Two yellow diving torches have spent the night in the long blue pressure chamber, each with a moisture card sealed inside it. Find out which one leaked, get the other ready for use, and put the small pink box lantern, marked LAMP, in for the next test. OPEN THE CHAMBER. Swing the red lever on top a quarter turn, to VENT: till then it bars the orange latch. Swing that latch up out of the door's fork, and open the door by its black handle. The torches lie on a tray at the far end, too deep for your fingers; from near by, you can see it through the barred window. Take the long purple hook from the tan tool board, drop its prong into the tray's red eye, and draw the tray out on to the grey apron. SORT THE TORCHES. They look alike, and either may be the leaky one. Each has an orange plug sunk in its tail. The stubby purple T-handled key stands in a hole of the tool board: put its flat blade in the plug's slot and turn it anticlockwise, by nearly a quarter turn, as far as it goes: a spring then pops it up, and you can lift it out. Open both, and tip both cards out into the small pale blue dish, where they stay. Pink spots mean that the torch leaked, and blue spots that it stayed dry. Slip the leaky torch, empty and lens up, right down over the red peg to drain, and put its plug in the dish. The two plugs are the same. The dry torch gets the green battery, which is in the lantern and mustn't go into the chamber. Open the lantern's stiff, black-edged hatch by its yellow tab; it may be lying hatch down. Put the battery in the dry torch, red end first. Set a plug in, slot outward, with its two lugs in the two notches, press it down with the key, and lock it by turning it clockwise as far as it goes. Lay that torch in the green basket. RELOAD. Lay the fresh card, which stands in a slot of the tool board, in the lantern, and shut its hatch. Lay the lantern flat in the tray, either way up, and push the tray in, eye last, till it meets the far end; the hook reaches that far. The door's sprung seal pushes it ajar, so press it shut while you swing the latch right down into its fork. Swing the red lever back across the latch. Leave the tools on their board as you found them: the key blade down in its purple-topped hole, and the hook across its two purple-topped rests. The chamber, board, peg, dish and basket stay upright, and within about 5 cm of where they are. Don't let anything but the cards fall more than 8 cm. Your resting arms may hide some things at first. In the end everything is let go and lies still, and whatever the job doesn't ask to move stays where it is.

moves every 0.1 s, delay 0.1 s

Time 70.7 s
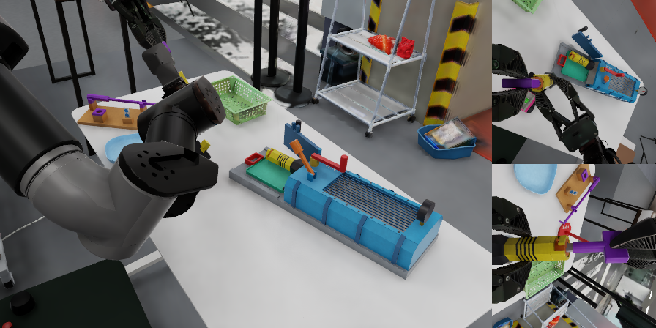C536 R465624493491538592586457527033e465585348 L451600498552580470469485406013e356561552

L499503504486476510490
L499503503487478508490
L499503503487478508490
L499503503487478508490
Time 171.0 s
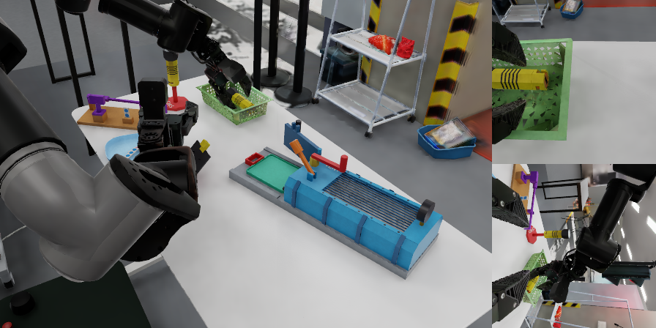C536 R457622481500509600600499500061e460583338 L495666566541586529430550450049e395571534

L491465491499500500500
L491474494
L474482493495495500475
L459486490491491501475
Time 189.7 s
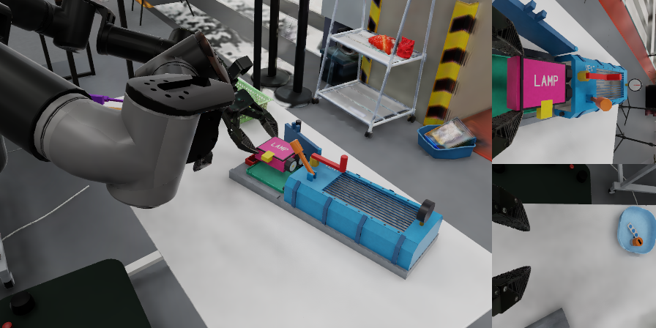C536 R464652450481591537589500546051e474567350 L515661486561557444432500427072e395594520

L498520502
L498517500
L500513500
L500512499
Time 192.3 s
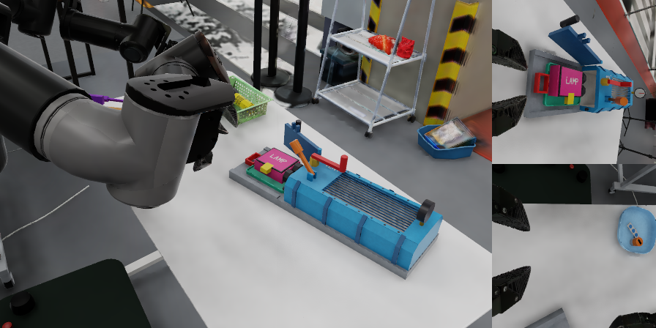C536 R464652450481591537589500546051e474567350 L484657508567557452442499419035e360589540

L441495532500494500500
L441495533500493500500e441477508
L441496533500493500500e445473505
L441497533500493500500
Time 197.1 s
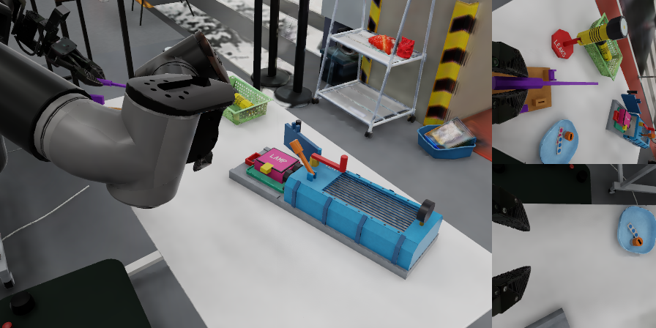C536 R464652450481591537589500546051e474567350 L397653560577559477472499404017e315547544

L565502472500511497490
L566502473500510497490
L566501472500510497490
L565500472500511497490
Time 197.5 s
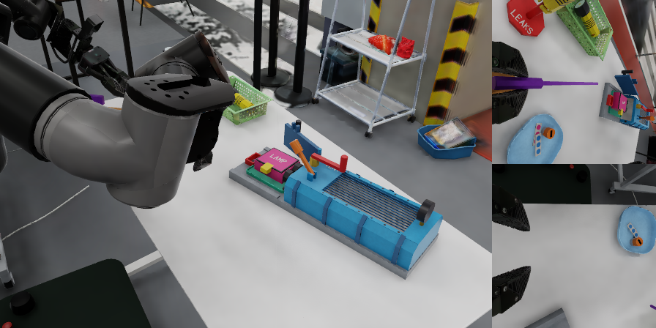C536 R464652450481591537589500546051e474567350 L421657548573559465458499409017e320559545

L566500472500510497490
L565500475501509498490
L563500474500510498490
L549497482500507497490e530536494
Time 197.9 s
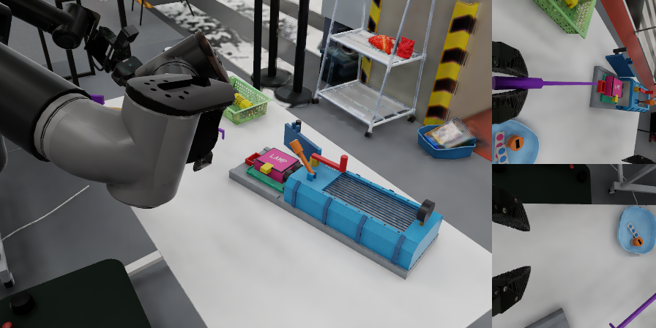C536 R464652450481591537589500546051e474567350 L445660535567558454444499417017e329575545

L534497490500504498490e521525494
L516498498
L507498500
L503497503
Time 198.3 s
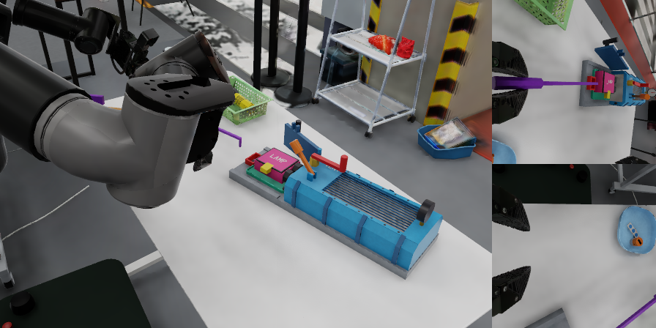C536 R464652450481591537589500546051e474567350 L453660532565558451441499420017e336583544

L503497501
L502497501
L502497501
L502498501
L501498501
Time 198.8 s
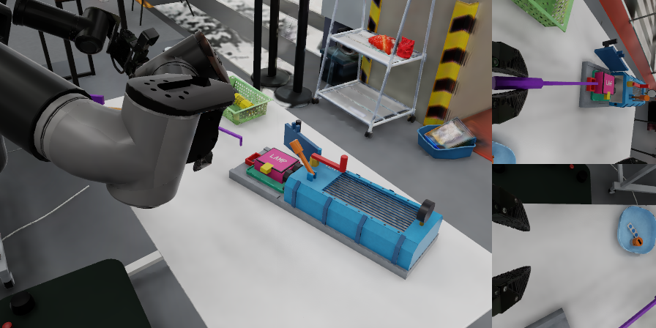C536 R464652450481591537589500546051e474567350 L453660532566557451441500419017e336583544

hold
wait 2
L503508497
L506516495
L508519491
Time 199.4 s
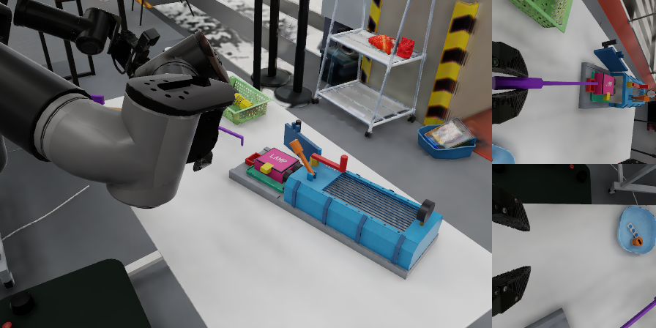C536 R464652450481591537589500546051e474567350 L455662532566557451441500420017e338585543

L509518491
L511510490
L511504489
L513501487
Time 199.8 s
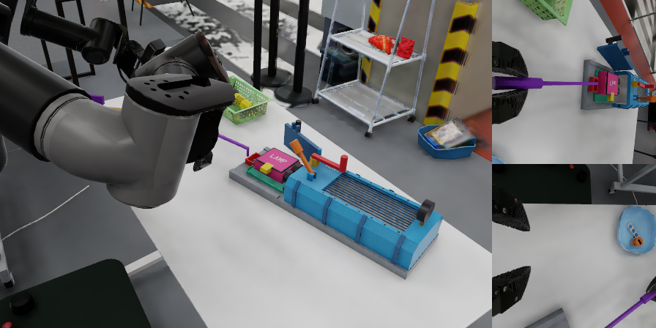C536 R464652450481591537589500546051e474567350 L459666528566557452441500419017e342589541

L515501485
L520501481499501499490
L524501478500502499490
L525501478
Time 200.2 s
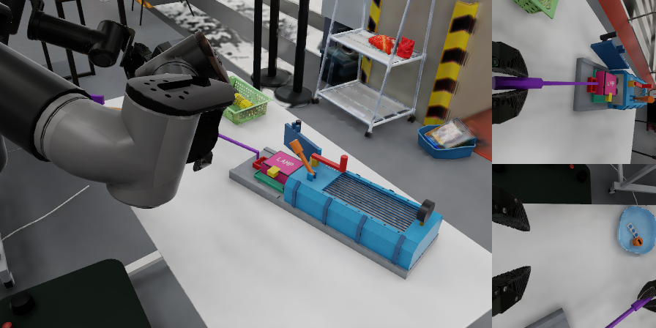C536 R464652450481591537589500546051e474567350 L467667522566557451440500420017e347592540

L525500478500502500490
L526500478
L526501477
L529501474499501500490
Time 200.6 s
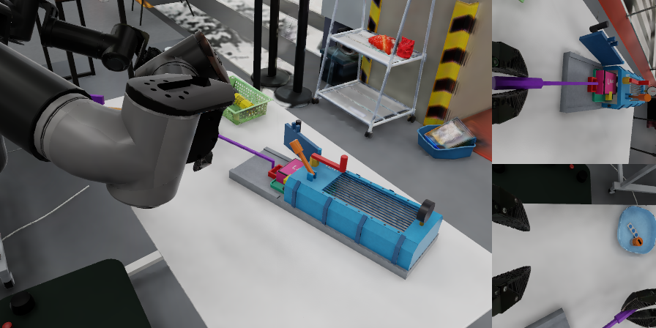C536 R464652450481591537589500546051e474567350 L477666513565557450439500421017e356596537

L531501472
L532500471
L532500471500502500490
L532501472
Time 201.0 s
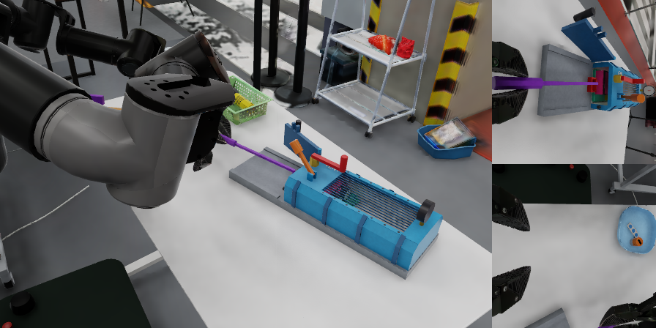C536 R464652450481591537589500546051e474567350 L490666502565556449438500422017e367599531

L531501472e530509480
L530501471e529508478
L531499470
L530499470500499500490
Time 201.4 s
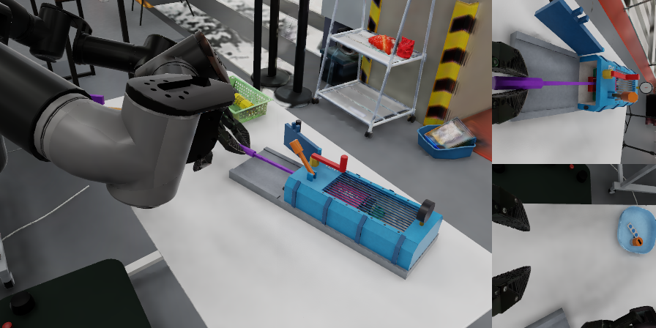C536 R464652450481591537589500546051e474567350 L503667491564557448437500422017e379602524

L529500468500498500490
L524502468
L521502471500498500490
L515501481
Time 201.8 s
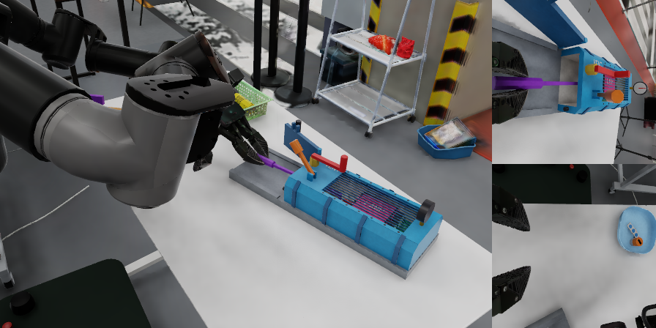C536 R464652450481591537589500546051e474567350 L513666479566556450440500420017e388602516

L509501486
L507502492
L506502492
R511500508500501498481 L503501494
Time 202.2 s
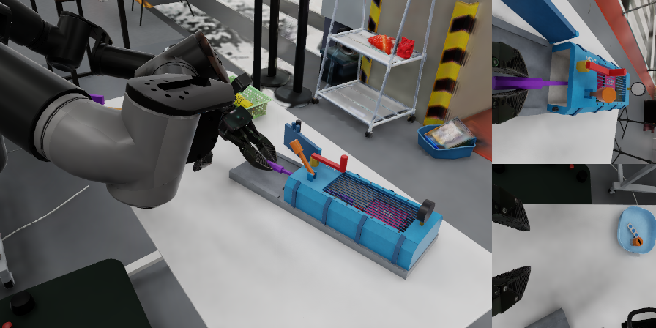C536 R464652450481591537589500546051e474567350 L516666475566556450440500420017e392602513

R522500516501502496481 L501501497
R539499527502503492486 L491500507
R549499533502504489494 L481499518500502500490
R552499536501505489500 L468502535500502501490e473497530
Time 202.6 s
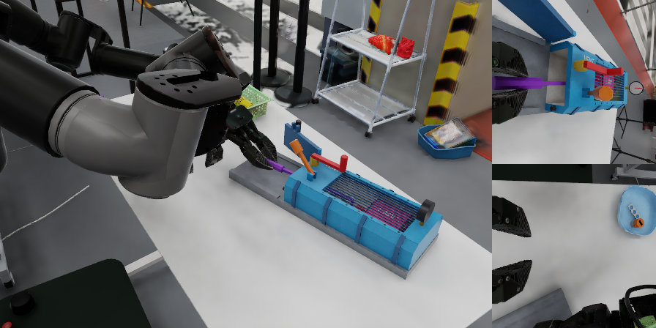C536 R478652460492591540590489543033e476568358 L514665478566556449439500421017e388602516

R551499535501505490500 L463501543500503500490
R552499535502505489500 L456502544
R551499535502504489500e502509532 L453502542
R550500534501504489500e501509534 L450502540500499501490
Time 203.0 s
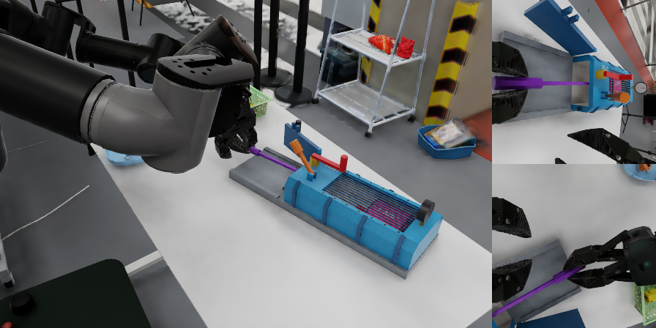C536 R499651474510590542589474537032e478569371 L497665496564556448437500423017e374600528

R549501535502505490500 L450500540
R551500535502505490500 L449501539500498500490
R552499533501505489500 L449501541
R550499532501504489500 L448502540
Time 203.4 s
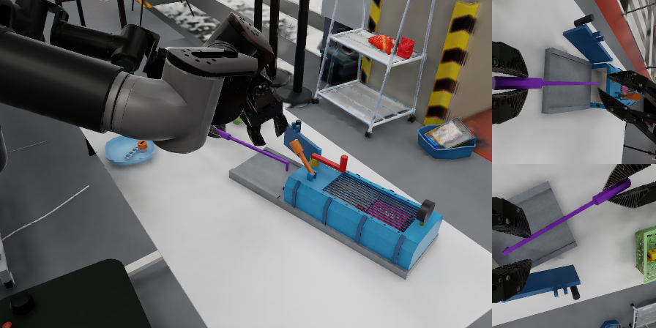C536 R517651487524587543587461531032e478572384 L480664510566555449438500421017e358596536

R548500531502504490500 L449501541500498501490
R537501522501504493500 L450501540e461486507
R525501513500503495500 L451502539e465486504
R513500506 L464502529500498501490
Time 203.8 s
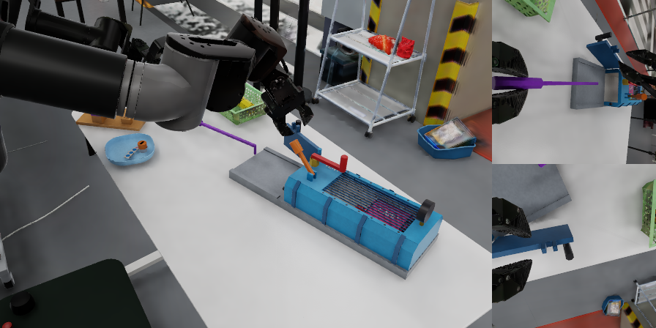C536 R535651499537582543582449526032e476573398 L458662528566555449439500421017e341590541

R505500501 L474504521
L487503508
L495503503
hold
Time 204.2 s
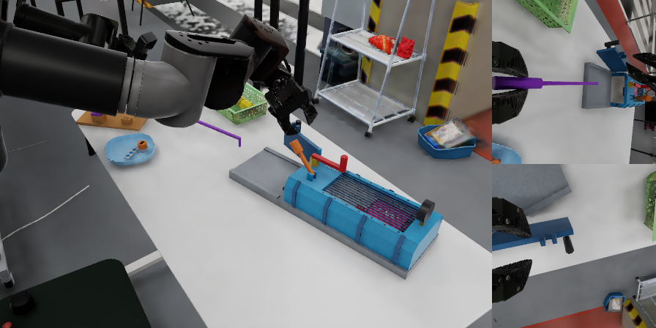C536 R536651499538582543582449525032e475573401 L452663534567556451441500419017e336587542

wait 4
R500505500
R500509500
R499518499
R499524500
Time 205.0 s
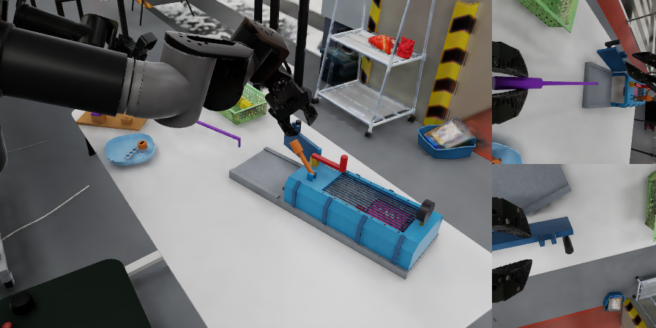C536 R536654500538582544582448525032e474574402 L452663534567556451441500419017e336587542

R498523499
R499517498
R495508495499493501500
R491504492498485501500
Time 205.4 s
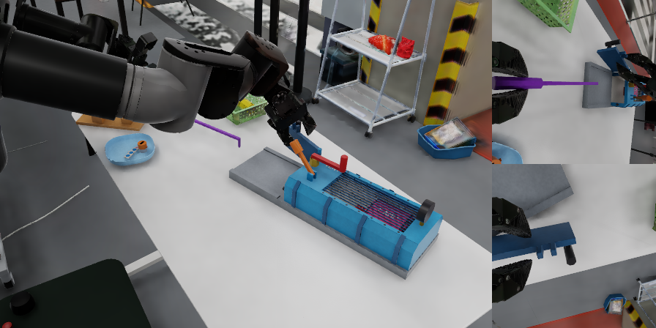C536 R535660500537582544581449527032e473576402 L452663534567556451441500419017e336587542

R489501485494480500500
R486501482490477500500
R486500478488477500500
R489500476486477499500
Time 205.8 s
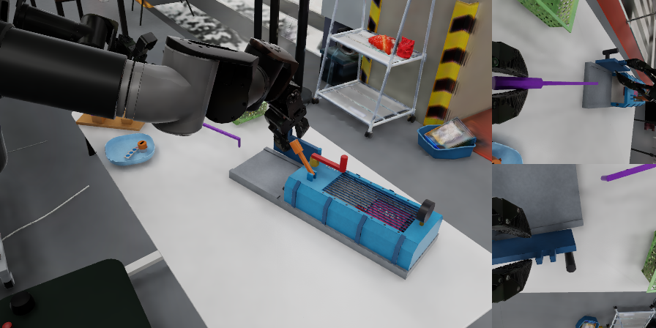C536 R530660495522587545569454556032e476573396 L452663534567556451441500419017e336587542

R493500474486477497500
R497500473486478496500
R501500476489484496500
R503500481492488496500
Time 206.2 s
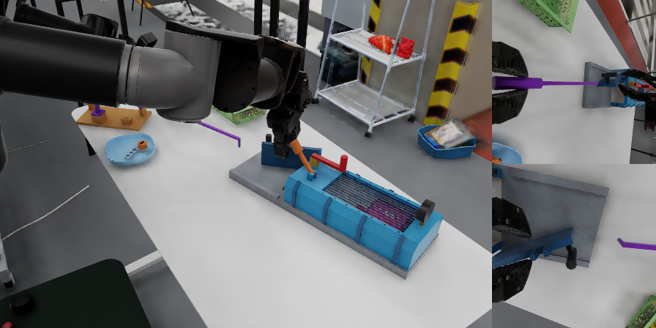C536 R526660485512594532542466584032e479566394 L452663534567556451441500419017e336587542

R502488491496495499500
R502475498500502500500
R505462501501505501477e504489487 L514500496
R505457499500506502477e504488488 L529499492501500501490
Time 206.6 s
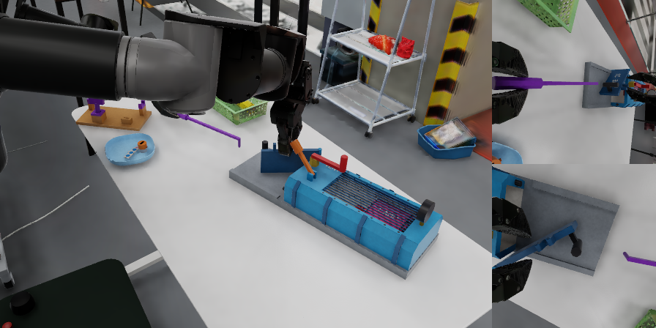C536 R527652481512595527540470586027e480562391 L453664534566557451441499419017e339588541

R510458494500509501482 L547496486
R511461489498510501493 L557495485501500501490
R509470482497509502500 L549496484501501500490
R507477478498509502500 L537495485
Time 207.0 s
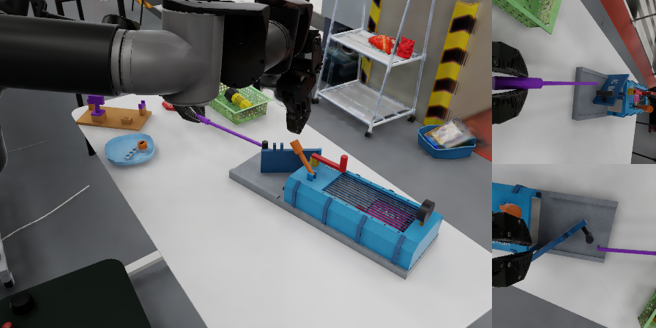C536 R531639477514596524551473581008e481557387 L470664528565558452441499419017e350593539

R503488468497510502500 L528499486500502500490
R499493462497510502500 L528499484
R497498468497508502500 L526498483501502500490
R497500475498506501500 L523499481
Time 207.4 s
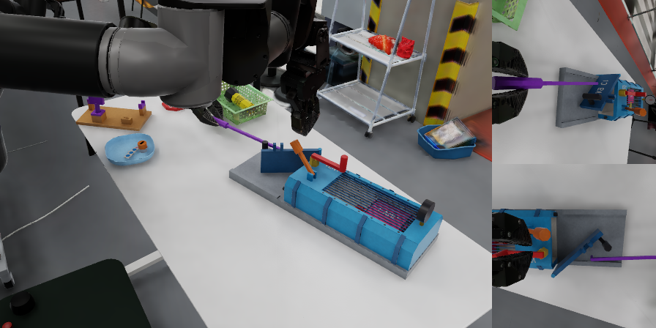C536 R533634462514598516565478573008e482553379 L483663521564558450439500421017e361596536

R496500489 L516499477500502500490
R497500497 L508500472
R498500501 L502500470
L498499466
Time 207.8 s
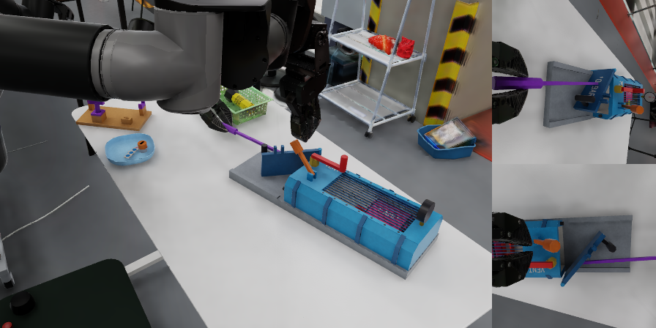C536 R532634459515598515566479572008e482553375 L488663512564559450438500421017e365598534

L494500468
L492501473500502500490
L496502481
L501501486e501506494
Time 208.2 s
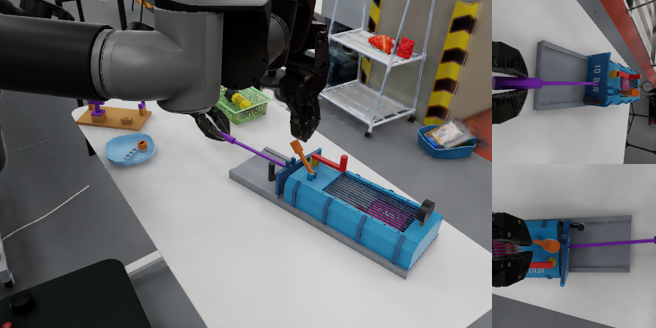C536 R532634459514598515566479572008e482553375 L486663501563558449437500422017e363599533

L502500492e501505495
L501499495
L501498496
L501498496
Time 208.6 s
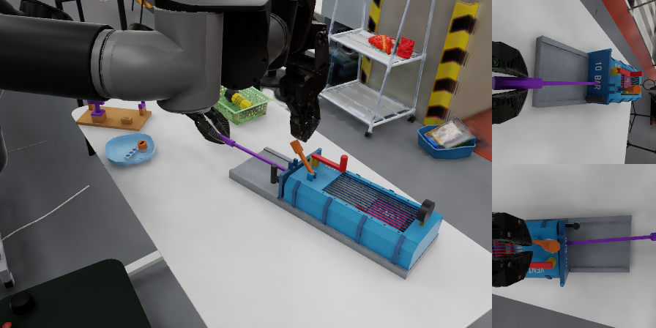C536 R532634459514598515566479572008e482553375 L486663500563559449437500422017e363600532

L501498496
L501498496
L501498496
L500499496
L500499497
L500499498
hold
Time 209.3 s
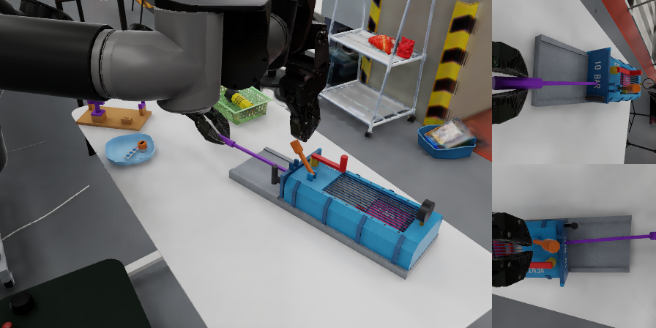C536 R532634459514598515566479572008e482553376 L486663500563559449437500422017e363600532

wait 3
R493505506
R487510512
R481518516
R481522515
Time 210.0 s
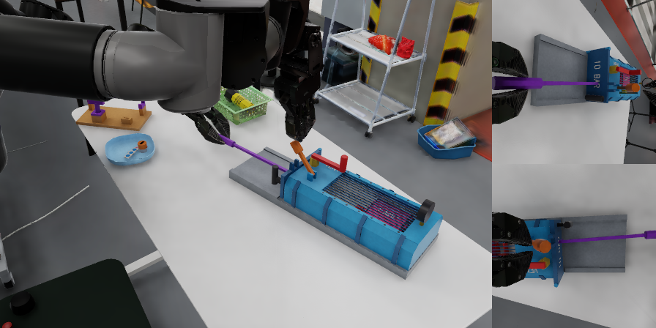C536 R528637463515598516567478571008e482555378 L486663499563558449437500422017e363600532

R484527511
R487530509
R493525503
R497519500
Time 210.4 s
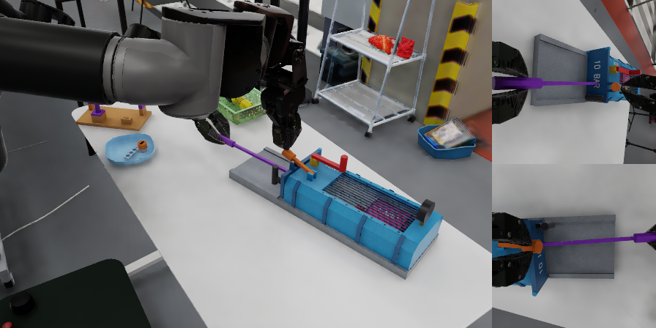C536 R522647468514598516566479572008e481559382 L486663499563558449437500423017e363600532

R500514499
R501512499
R502507499
R502503498
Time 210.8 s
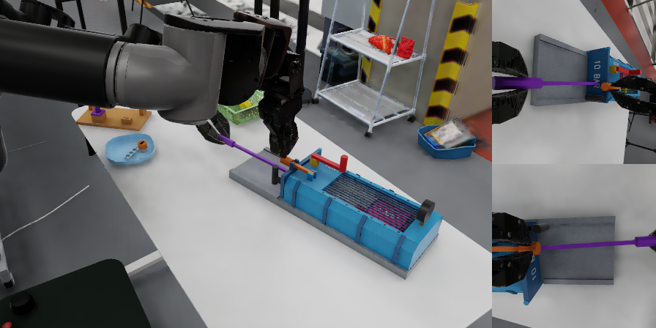C536 R522651468514598516566479572008e481561383 L486663499563558449437500423017e363600532

R502493498
R502485499
R502480500
R502481501
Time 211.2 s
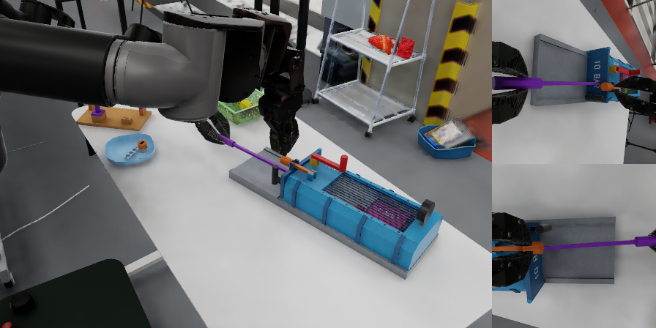C536 R522647467514598515566479572008e481559382 L486663499563558449437500423017e363600532

R502489500
R501496500
hold
hold
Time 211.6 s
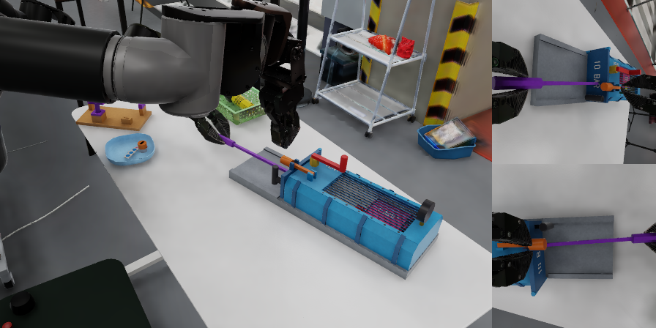C536 R522644468514598516566479572008e481558381 L486663499563558449437500423017e362600533

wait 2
R508497495506508504526 L490500510
R516493491512515507526 L479500520
R529490484519524510520 L463502537501497501490
R532489483525529513508 L452502545501495501490
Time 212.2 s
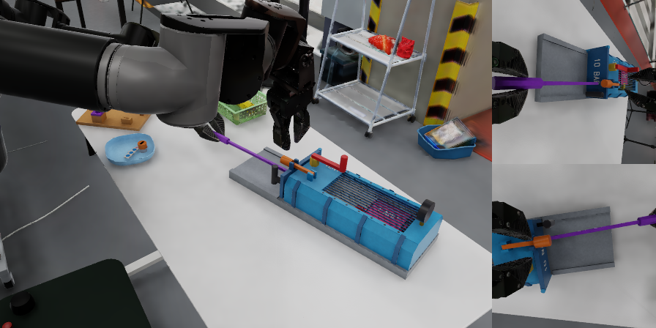C536 R526642466510596526578476558029e481560376 L480662503563557447436500423017e357598535

R537492479526532514500 L446500545501493501490
R536495479526532514500 L445498542501492502490
R536501479526531514500 L444497540502491502490
R537506478526531515500 L444496541502491501490
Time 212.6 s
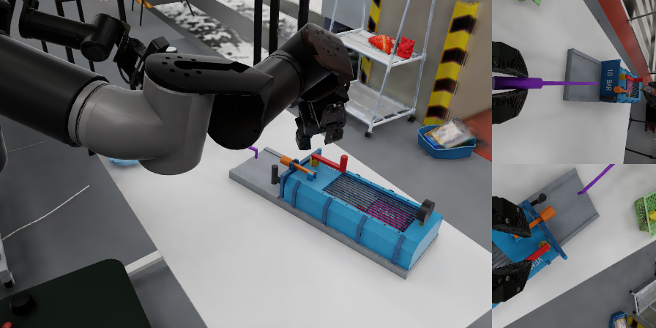C536 R540638459511581557598481509033e478567361 L460659518567557453443499418017e337588541

R530512483521526512500 L442497540501492502490
R524514489515520509500 L442498540502491502490
R515518505508510505500 L442498540502491502490
R511521515503504502500e500519524 L440500538501492503490
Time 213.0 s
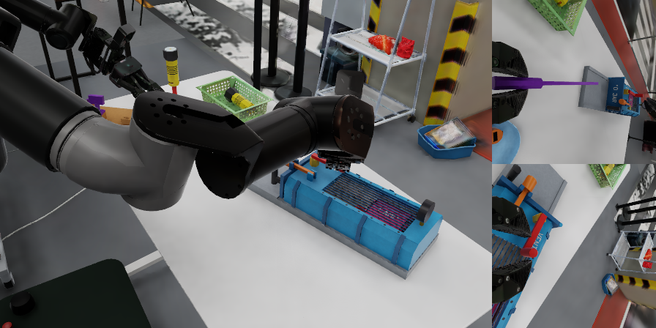C536 R552642454521565573596499473033e474574357 L439655533574556462454500411017e322569544

R505516517e500515522 L440501539502492503490
R504511509 L439502539502491503490
R504505502500501500477 L438501539501491504490
R501502501500500500477 L438501539501492504490
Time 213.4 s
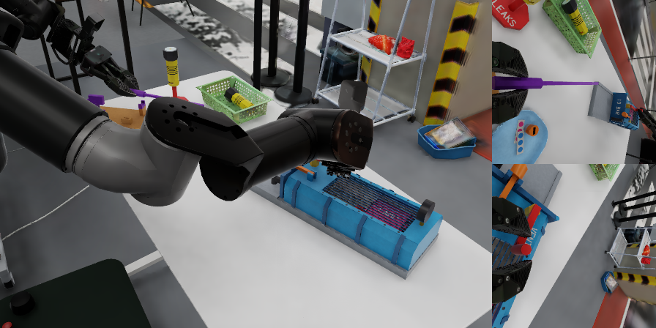C536 R554647460522564573596501471029e474579363 L414651549578556472466499406017e319549546

R498500497500504500483 L439499539502492503490e506476501
R495500494499508500493 L439499538502492503490e505483501
R488500490500513500495 L445507532501494504490
R483500487500518500495 L454511527501494503490
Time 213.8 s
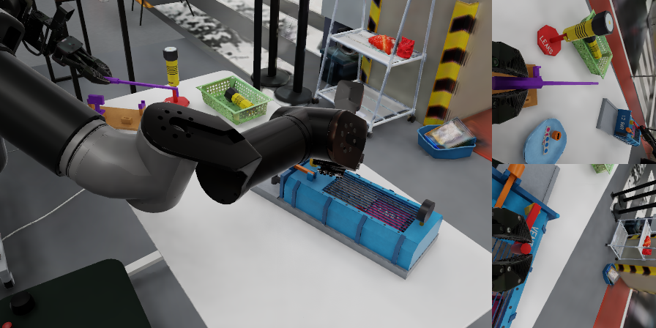C536 R553647457531564570591500459016e472580358 L393650563580557480476499403017e319543546

R478501488500519500495 L471518518501496502490
R476501490500520500505 L481526510501498502490
R474501494500520500500 L491526506
R473501497500520500500 L496524505
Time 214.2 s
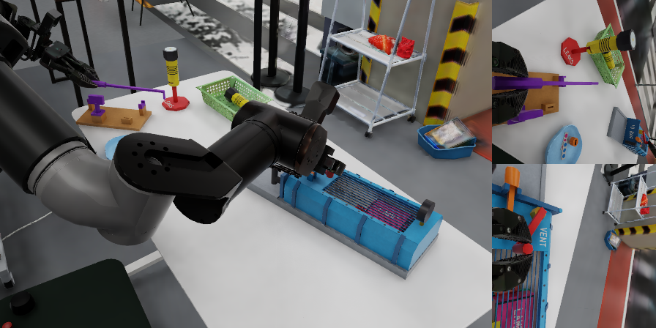C536 R545647453552564556574499432016e466584350 L385658567580557484481499402017e317549545

R473501502501520501500 L499514505
R473501505501520501500 L499504505
R473501510501519501500 L499499506
R473501514501519501500e485534526 L499500505
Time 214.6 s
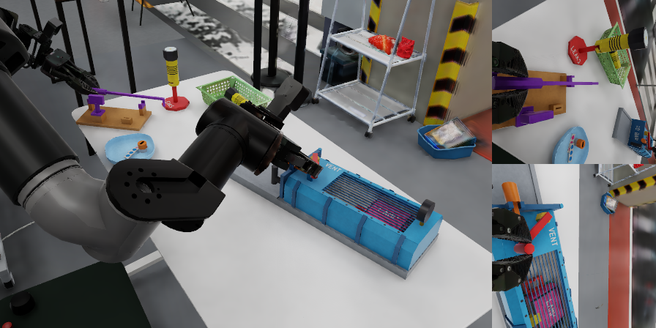C536 R536647452568564536548499412016e461593352 L385662566580557484481499402017e316554545

R478501515501514501514e486529526 L499500505
R482501515502509501500 L499500505
R488500512502507501496 L500500503
R491500509501507500491 L500500502
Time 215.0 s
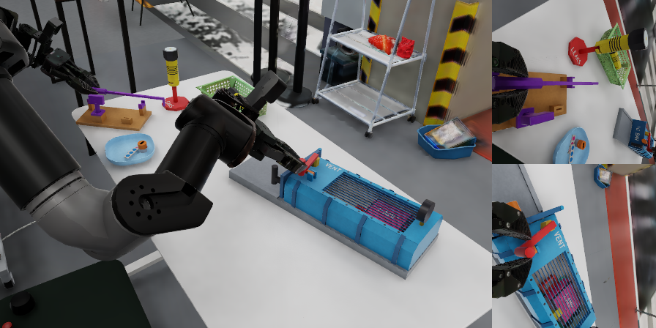C536 R530647455572565524533499406025e457601359 L384662567580558484481499402017e316554545

R495500507501503500492
R496500508
R498500505
R499500504
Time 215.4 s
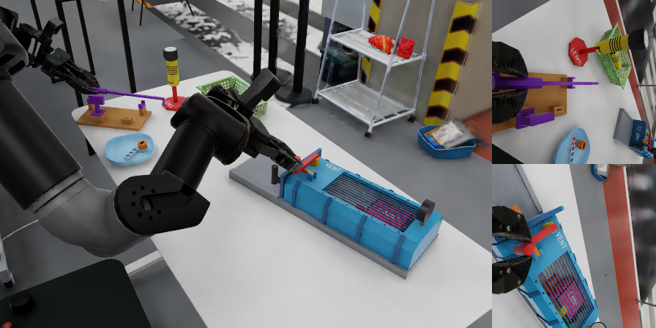C536 R529648456574564521528499404019e456603362 L385662568580558484481500402017e316554545

R499499504
R499499503
R499499503
R499499503
R499499503
R499499503
R499499503
R499499503
R499499503
R499499503
R499499503
R499499503500500500515 L501509500
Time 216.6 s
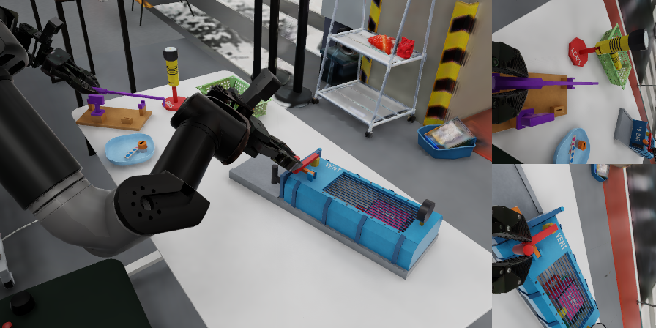C536 R529648457573564521528499404019e456603362 L385662568580558484481500402017e316555544

R499499503500500500515 L502518500
R492492499500500500511 L502518498499500501490
R486487493 L501514499
R479476489 L501506500500500500518
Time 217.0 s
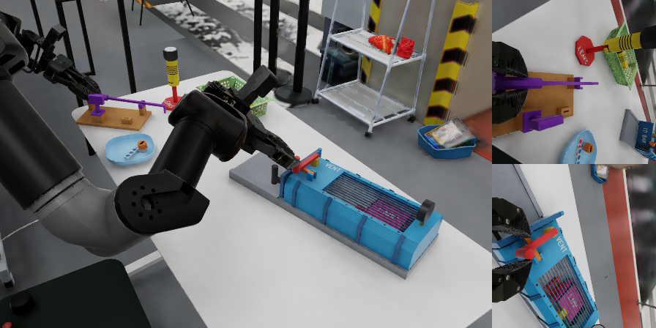C536 R525644457573564522529500404032e456603361 L385668568579559484480500402017e315559544

R475468486 L500503499500499500518
R482472489 L500501499500500500516
R490482492 L499501498500500500507
R496493494 L499501498
